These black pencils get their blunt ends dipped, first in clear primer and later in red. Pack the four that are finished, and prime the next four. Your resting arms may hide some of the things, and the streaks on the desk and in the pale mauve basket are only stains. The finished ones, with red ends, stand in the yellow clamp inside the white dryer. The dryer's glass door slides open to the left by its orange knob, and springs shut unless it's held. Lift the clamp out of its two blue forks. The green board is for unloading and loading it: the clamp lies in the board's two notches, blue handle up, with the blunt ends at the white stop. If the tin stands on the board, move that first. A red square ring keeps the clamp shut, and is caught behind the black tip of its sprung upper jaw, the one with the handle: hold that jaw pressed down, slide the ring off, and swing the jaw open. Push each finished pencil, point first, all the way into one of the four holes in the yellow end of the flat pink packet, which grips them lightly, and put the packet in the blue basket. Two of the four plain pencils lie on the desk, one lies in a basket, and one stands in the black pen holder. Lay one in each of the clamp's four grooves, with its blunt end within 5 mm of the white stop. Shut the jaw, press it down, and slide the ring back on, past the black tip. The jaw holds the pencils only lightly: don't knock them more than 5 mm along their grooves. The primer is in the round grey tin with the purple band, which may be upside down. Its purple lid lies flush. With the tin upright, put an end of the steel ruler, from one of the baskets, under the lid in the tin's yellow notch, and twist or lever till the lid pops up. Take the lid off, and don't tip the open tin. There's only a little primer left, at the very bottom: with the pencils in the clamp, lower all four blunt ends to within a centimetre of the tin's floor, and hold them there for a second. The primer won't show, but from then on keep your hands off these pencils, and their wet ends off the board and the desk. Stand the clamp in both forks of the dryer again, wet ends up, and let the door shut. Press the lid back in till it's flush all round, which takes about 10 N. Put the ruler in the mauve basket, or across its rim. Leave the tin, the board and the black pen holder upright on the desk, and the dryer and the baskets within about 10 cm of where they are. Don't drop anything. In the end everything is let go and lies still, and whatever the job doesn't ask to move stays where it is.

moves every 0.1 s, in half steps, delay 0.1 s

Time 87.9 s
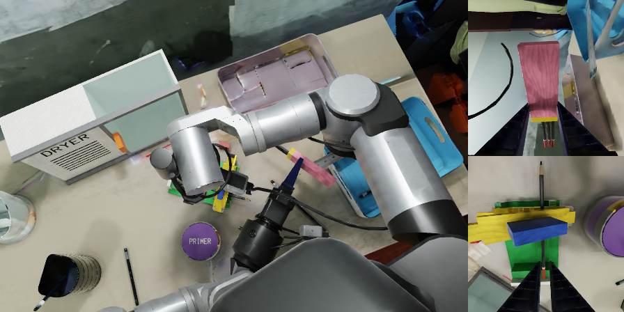C576 R484730289501600499474500404014e551649302 L542709299552500585500600500040e453685209

R494498503
R494498503
R494498503
R494498503
R496498503
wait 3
R497514501
R496526503
R502532501
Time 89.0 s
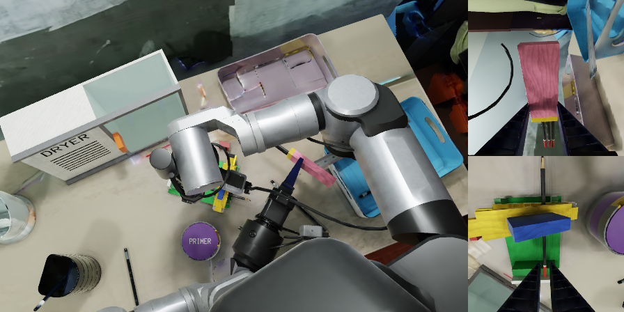C576 R483731290500600500474500404014e551650302 L542709299552500585500600500040e453685209

R504528500
R503522499
R501516498
R501514498
R501514498
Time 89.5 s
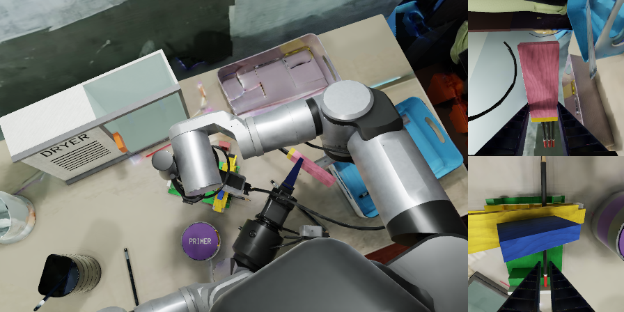C576 R483736290500600500474500404014e551652301 L542709299552500585500600500040e453685209

R503516499
R503516499
R504514497
R502508496500502500486
R501504498500502500486
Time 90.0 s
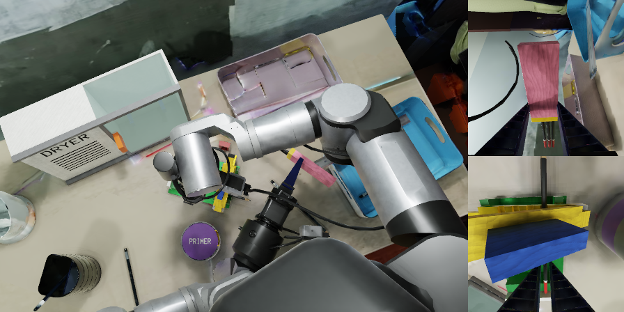C576 R483739291500600500473500404009e550653300 L542709299552500585500600500040e453685209

hold
R502502496
R502502496
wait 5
R506490497498498499496
R511478497
R514476528
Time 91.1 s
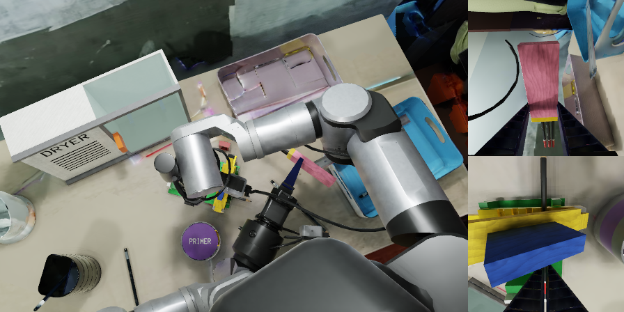C576 R484739290501600500473500404005e551653301 L542709299552500585500600500040e453685209

R515480559
R514486562
R513484560
R517480564
R518480567
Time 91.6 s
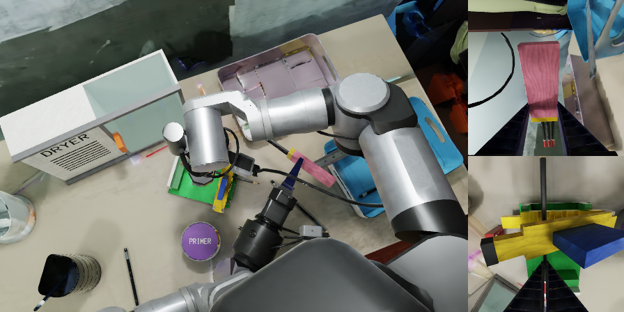C576 R489735302501600499474500403004e556650304 L542709299552500585500600500040e453685209

R525462571501506503496
R533444580499512502496
R528422573501524498496e527470513
R517412548501534498496e513472509
R507408536500536500496
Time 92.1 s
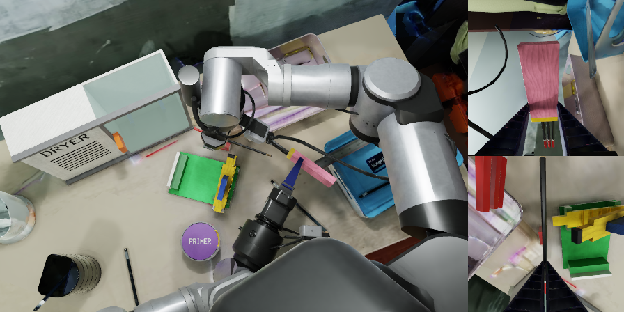C576 R496723318502600499462500408004e563643307 L542709299552500585500600500040e453685209

R511408538500536500496
R512430536502528501496
R517454535502520501496
R516480520500510500496
R510492515
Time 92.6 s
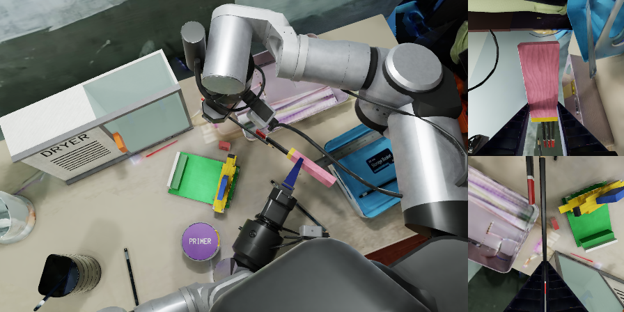C576 R501707327502600499440500420004e566636309 L542709299552500585500600500040e453685209

R507500508
R509502509e508486502
R509502509e508484502
R508498511
R503496504
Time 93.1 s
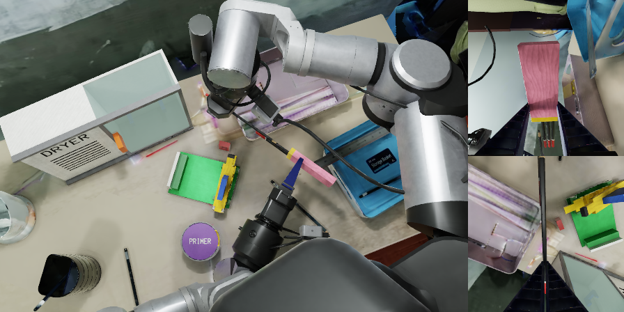C576 R502708328502600498440500420005e567634309 L542709299552500585500600500040e453685209

R499496502
R499496502
R499496502
R499496502
R499496502
R499496502
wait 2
R511498492
R522498485
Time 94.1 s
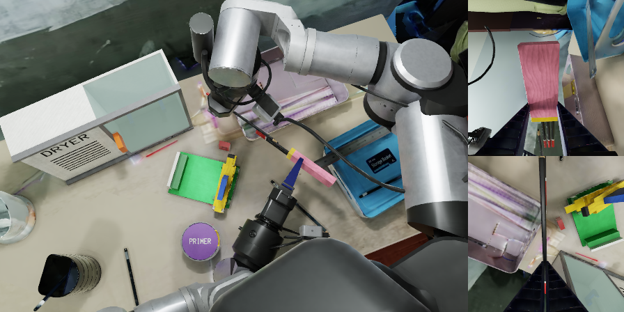C576 R503707328502600499440500420005e568634309 L542709299552500585500600500040e453685209

R525500480
R523500479
R531500474
R538500468
R549500461
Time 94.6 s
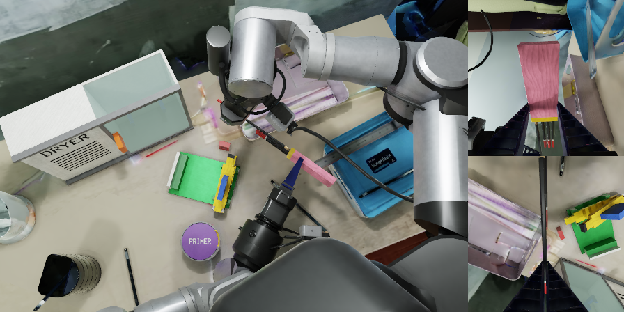C576 R510706323502600499440500420005e576633309 L542709299552500585500600500040e453685209

R556500456
R548502463
R542500466
R541500468
R537500470
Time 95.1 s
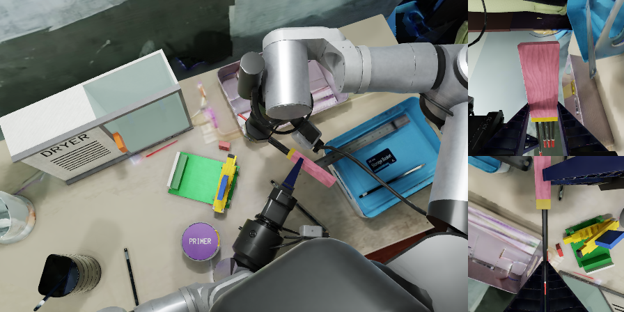C576 R522706314502600499440500420004e589631308 L542709299552500585500600500040e453685209

R526500478
R520500484
R519500486
R519500486
R516500488
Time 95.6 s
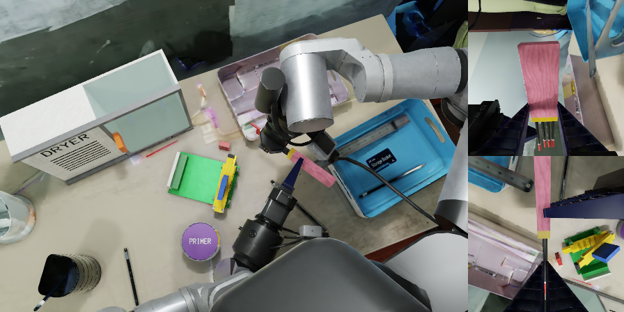C576 R528706309502600499440500420004e595628306 L542709299552500585500600500040e453685209

R508502493
R508502493
R511500492
R511500492
R511500492
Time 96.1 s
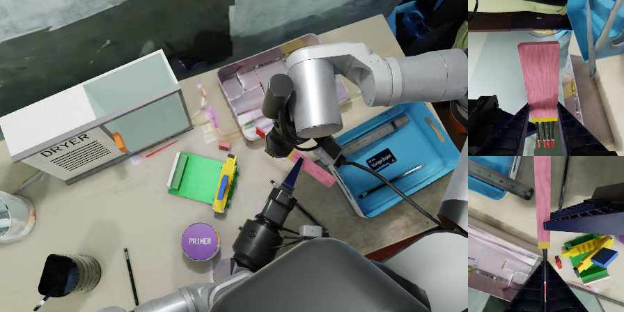C576 R530706307502600499440500420004e598627305 L542709299552500585500600500040e453685209

R507500495
R506502497
R504502497
R504502497
R504502497
R504502497
R504502497
R504502497
R504502497
R504502497498500499514
R503502499498500499512
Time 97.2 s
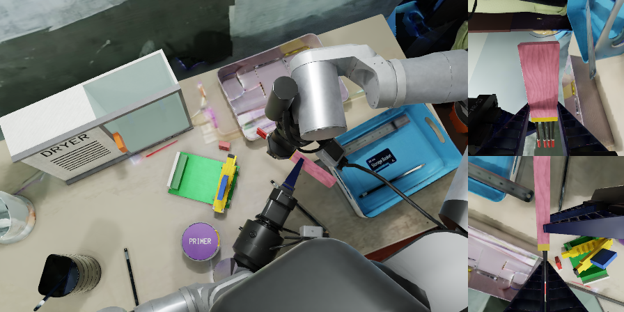C576 R531706307501600499440500420007e599627304 L542709299553500585500600500040e453685209

R503500499499500497509
hold
hold
hold
R508460493498500499515
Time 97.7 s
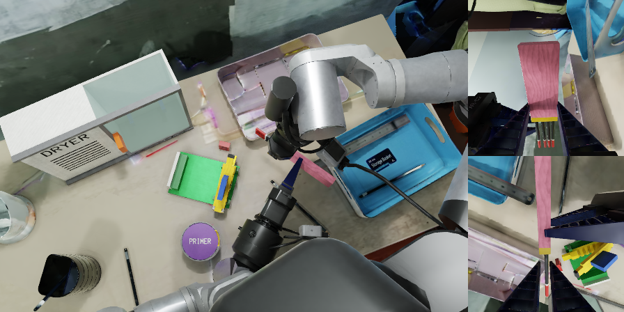C576 R532706306502600498440500420015e600626304 L542709300552500585500600500040e453685209

R519422486497500496515
R534438480498500495509
R547476464495500493500
R558494457491502488500
R537498475495502493500
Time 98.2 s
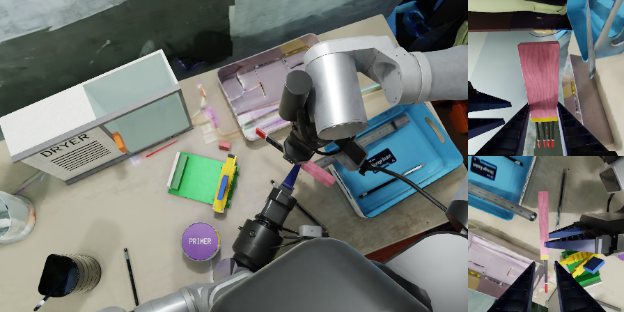C576 R542695298510599492439500420029e604620302 L542709299552500585500600500040e453685209

R534510475497500494500
R541522468495500493500
R543524467493500492500
R523530483496500495500
R507534495
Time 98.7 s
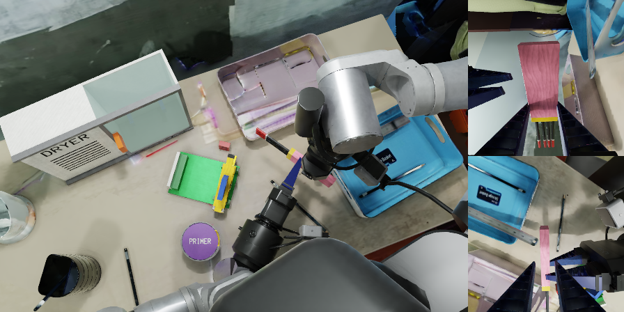C576 R550700293515598489439500421029e607619300 L542709299552500585500600500040e453685209

R502534496
R501524498
R501520498
R500518500
R498516499
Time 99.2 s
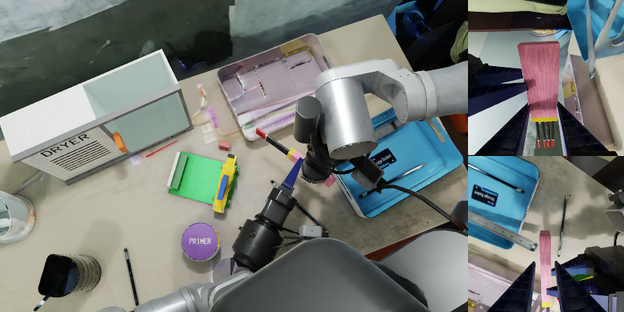C576 R551706292515598489439500420029e607622300 L542709299552500585500600500040e453685209

R498514499
R500514500
R500514500
R500514500
R500508500500500500470
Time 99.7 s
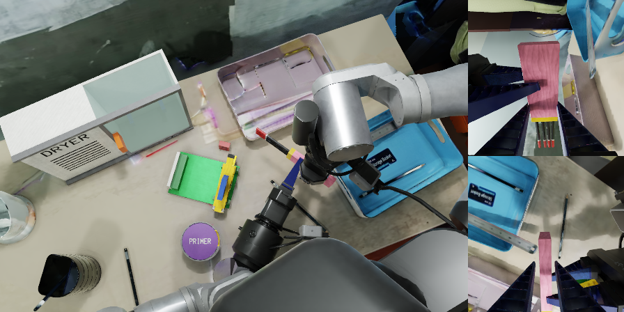C576 R551709292515598489439500421029e607624300 L542709299552500585500600500040e453685209

R500504500500500500470
R498502499500500500483
R499502502500500500486
R499500502500500500486
R500500500500500500486
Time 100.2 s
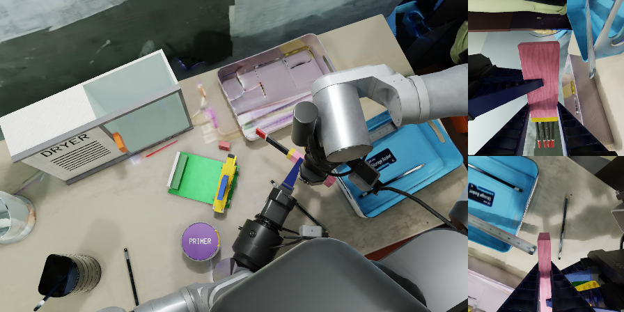C576 R551709292515598488439500420015e607624301 L542709299552500585500600500040e453685209

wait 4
L500500500500500500518
L500500500500500500518
L500500500500500500515
hold
hold
hold
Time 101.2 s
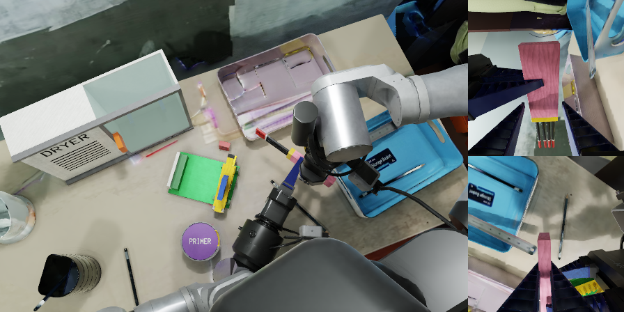C576 R551709292515598488439500421015e607624301 L542709299552500585500600500056e452685208

hold
L475500484495498504467
L448498469489498508467
L437498461485498506479
R522500519500494500490 L435496473483496506494
R544498536501488503490 L432494483479496509500
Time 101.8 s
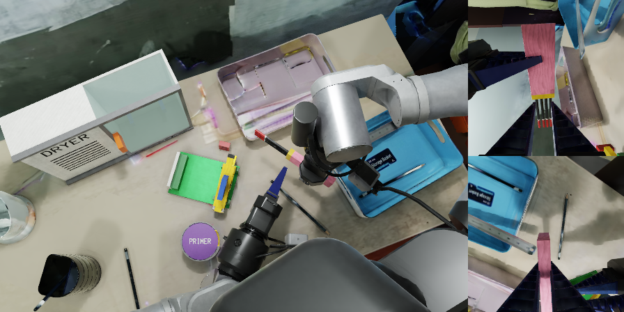C576 R552709293516598489442500419015e608623299 L530710293550512586494599489023e441680204

R555498542501488503490 L430488491480498512500
R532498525 L457490495489500508500
R529502514500490500490 L457492495489498508500
R536506513499480502490 L441500490481496510500
R549508515499476502490 L428494490479496513500
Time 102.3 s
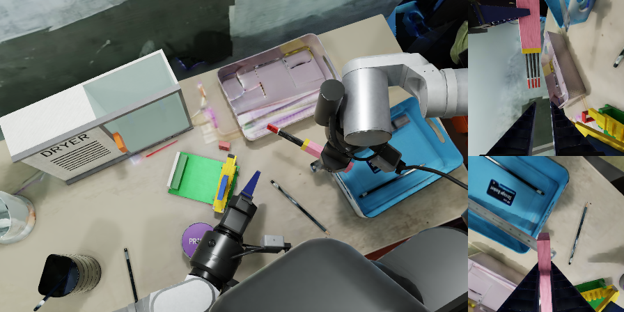C576 R562710300515598491453499412015e615616294 L514709292545530584487595473023e429669204

R532506508499486502490 L459494491487500507500
R534506509500488500490 L459498491487498507500
R541506513502478501490 L441508486480494507500
R550508516502476501490 L427502487478494511500e464434491
R551508515499476502490 L430508482476492510500
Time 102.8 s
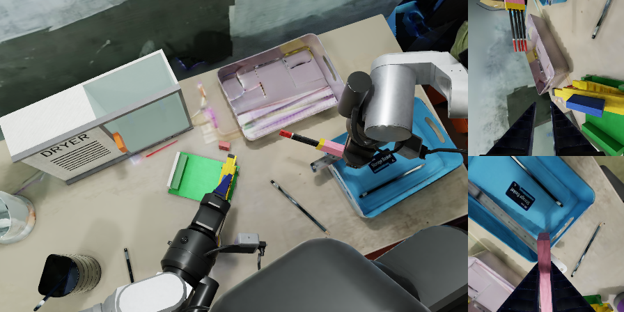C576 R572711304515599495471500404015e620609287 L500710288539548579482588456023e419654205

R555508517500476500490 L434508484478490506500
R551508515500478500490 L439512482479490505500
R551508515500476500490 L440522476477486504500
R555508517500474500490 L442530473477484501500
R550508514500478500490 L450530475479486500500
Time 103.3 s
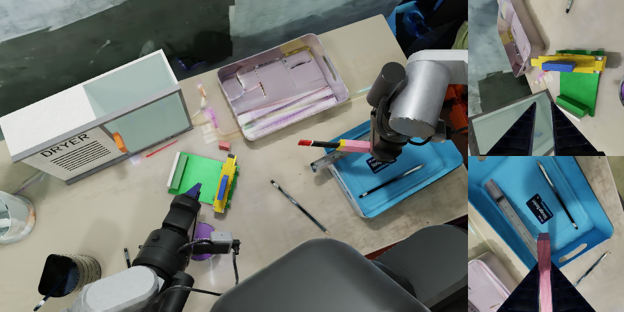C576 R584713308515599499493500400015e623603282 L485713284530563572485578439023e414642202

R551508515500478500490 L453534474480482498500
R557510518500474500490 L450542470480478496500
R550508514500480500490 L458538472483482498500
R553508516501478498490 L457542470481482497500
R562508520501470498490 L453548465480478496500
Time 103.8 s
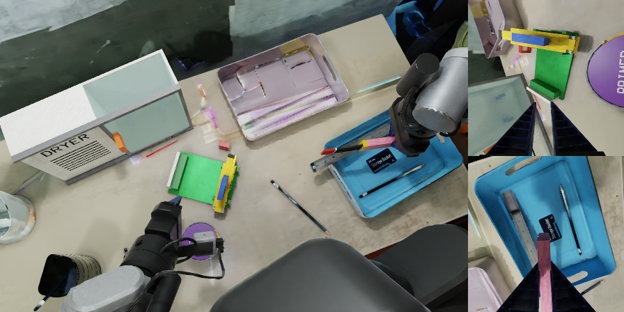C576 R597715312515599503516500401015e624598278 L474722277521573565497566425023e413640199

R548506513499480497490 L463536475485484498500
R549506515499480497490e494486499 L485516490485460473500
R557510520500470500490e494486499 L495504497484432450500e500532470
R550506516501480498490 L496500500490452465500e501530473
R537526511501486498490 L496502498490454465500
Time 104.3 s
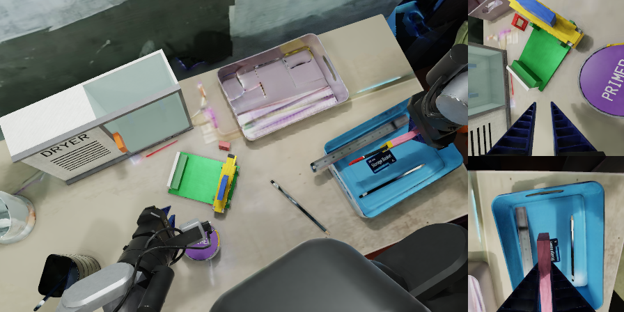C576 R611717317515599506541500409015e623597277 L470727273517578560541550423023e413643195

R534548512501482498490 L496502500487440454500
R533548507499486497490 L496502500489448462500
R517554502 L496502500490452465500
R506566501 L498502499488446459500
R500574496 L497502501487444458500
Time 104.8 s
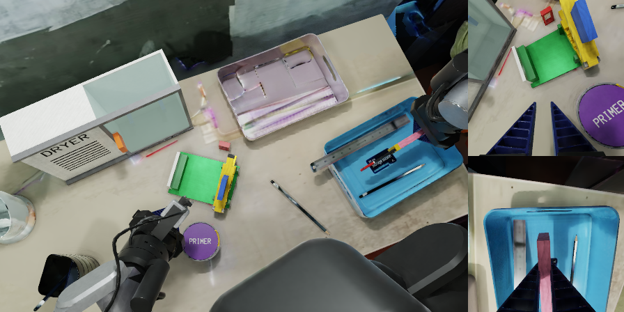C576 R616728319516598509549500413015e624603280 L469727274517578560583522448023e413648191

R501564498 L498502499485434448500
R501558498 L497502501483422440500e514544462
R503542499 L478508474477446467500e506518473
R501528498 L461510451471476495500
R502516501 L464506457477490504500
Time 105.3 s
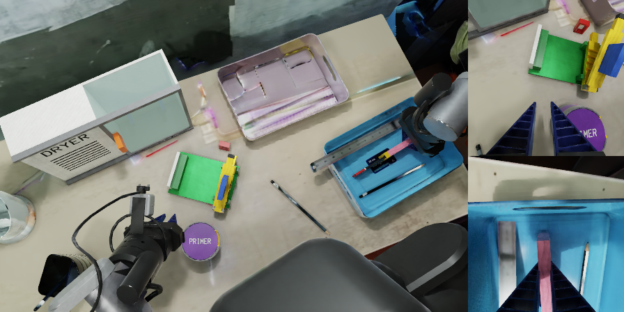C576 R616742319516598508549499413015e624614285 L465728268514584552599484500023e415652185

R501510498499500502520 L467504461479492505500
R501504498499500502520 L459508445472488505500
R501504498500500500516 L465504460479490505500
L466504458479490505500
L458508447473488503500
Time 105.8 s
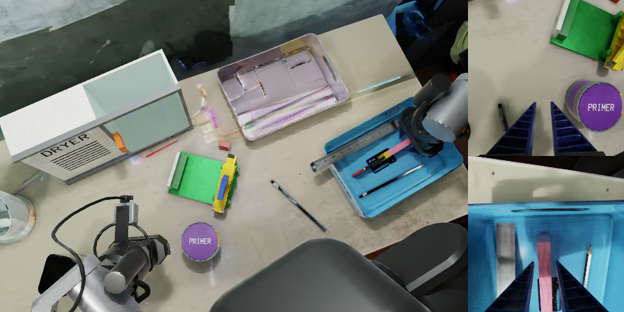C576 R617743319515598508549500413033e624616285 L458729258508593537599487510023e413647185

R497502496 L462506461477490504500
L462506461479492505500
L463506455477490505500
L462508456477490505500
L479504477487494502500e500504496
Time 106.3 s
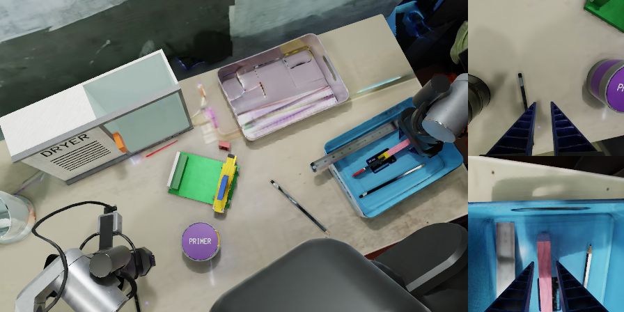C576 R616744319515598508549500413033e624616285 L450731246503599517598494520023e412643186

L481504480490496501500e501504494
L483504477488494500500
L482504479488494500500
L484504484492496502500
L485504485494498503500
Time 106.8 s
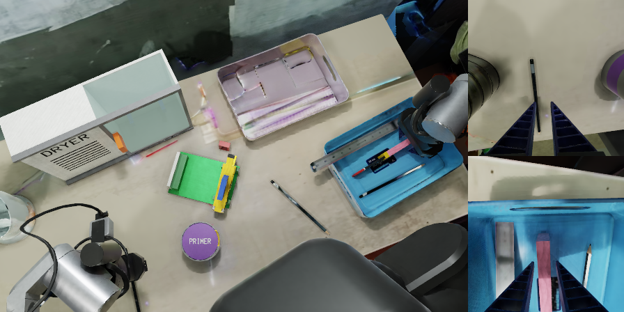C576 R616744319515598508549500413033e624616285 L446732241502600507597497525023e412643186

L488502484493498501500
L489502487493496501500
L488502489495496502500
L491502488495498502500
L492504489495498502500
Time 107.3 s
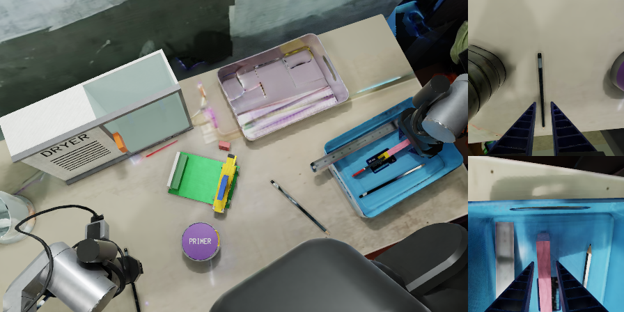C576 R616744319515598508549500413033e624616285 L443732238500600501596499527023e411643186

L494502494
L497502496
hold
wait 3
R495470493499500502489 L499522497
R487442486499500502489 L501542498
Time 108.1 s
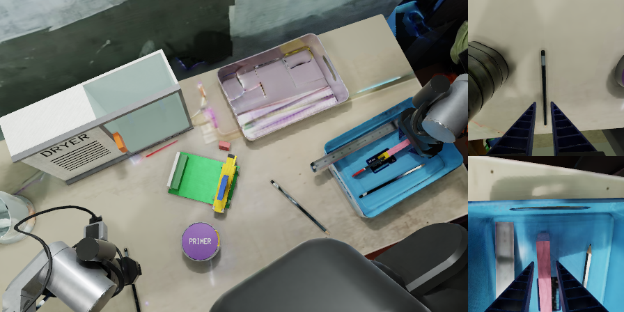C576 R616743318515599508549499413031e624615285 L442733237500600500596500528023e412643186

R483428489501500503493 L503552495
R482456495 L503534495
R478482474499502506500 L502524496
R467494448494504511500 L503526499
R470496435494504511500 L502530496
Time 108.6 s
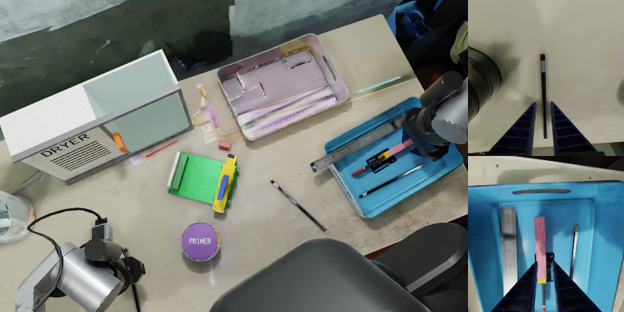C576 R611733311510599506548500412023e624604281 L443742237500600500596500528023e413648187

R480496454496504507500 L502522496
R482496458496502507500 L501514498
R482496463496504507500 L501510498
R486498463494504506500 L501510498
R488498473497502505500 L501508498
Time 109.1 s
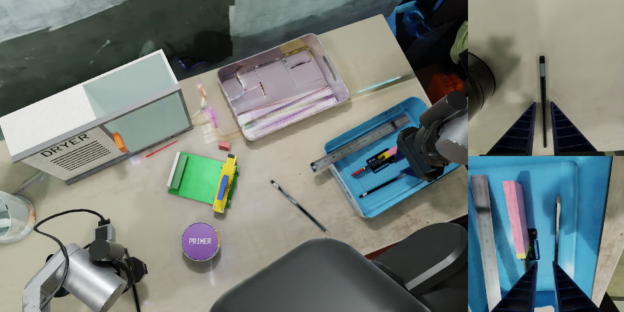C576 R605732300503600502545500411023e624601279 L443746237500600500596500528023e414650187

R489498478 L501508498
R492498482499502502500 L501506498
R494498485 L501506498
R497498489499502502500 L501504498
R496498491 L501504498
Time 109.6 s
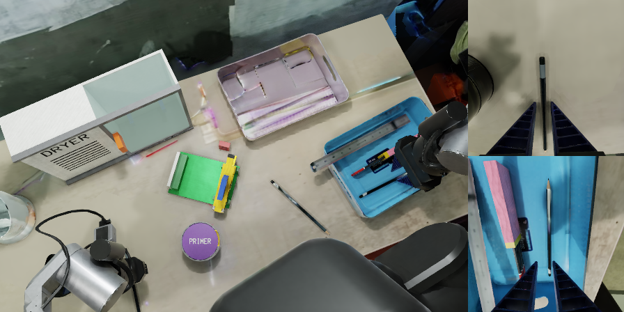C576 R603732295501600501544500410023e624600278 L443747237500600500596500528023e414651187

R497498489499500502500 L500504500
R499498493 L501504498
L501506498
L501508498
L501506498498500499478
